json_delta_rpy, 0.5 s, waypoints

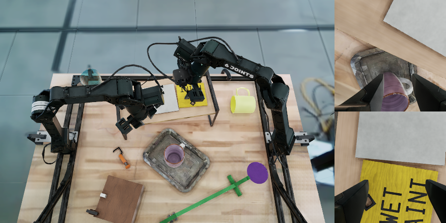R 191 -52 200, -11 34 -93, 96 27 -2, 61. L 59 97 203, 3 -18 -98, 64 -75 15, 30. Camera -312 4 1072, 43 1 -91, 1 -100 -1

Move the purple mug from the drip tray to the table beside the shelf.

{"right": {"position": {"x": -0.1, "y": 0.2, "z": 0.6}, "rotation": {"roll": 0.8, "pitch": -0.3, "yaw": 0.0}, "grip": 0.74}, "left": {"position": {"x": -120.8, "y": -64.2, "z": -51.8}, "rotation": {"roll": -0.5, "pitch": 11.2, "yaw": -3.6}, "grip": 0.38}}
